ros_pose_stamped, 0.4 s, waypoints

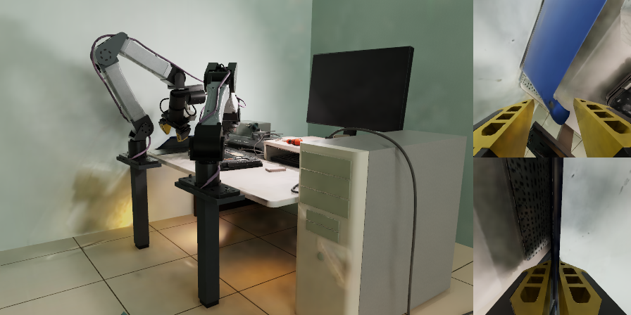R 356 311 62, 3 90 -42, 2 42 91, 6. L 175 295 80, 14 50 -86, 42 -81 -40, 56. Camera -510 -1056 278, 58 79 -19, 81 -59 0
right_pose: {position: {x: 0.3564, y: 0.3112, z: 0.0615}, orientation: {x: 0.016, y: 0.844, z: 0.536, w: 0.009}}
right_gripper: {position: 0.0063}
left_pose: {position: {x: 0.1745, y: 0.2954, z: 0.0796}, orientation: {x: -0.944, y: -0.191, z: -0.122, w: 0.239}}
left_gripper: {position: 0.0561}

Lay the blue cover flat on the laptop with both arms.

right_gripper: {position: 0.0000}
left_pose: {position: {x: 0.1813, y: 0.3090, z: 0.0650}, orientation: {x: -0.934, y: -0.199, z: -0.138, w: 0.262}}
left_gripper: {position: 0.0457}
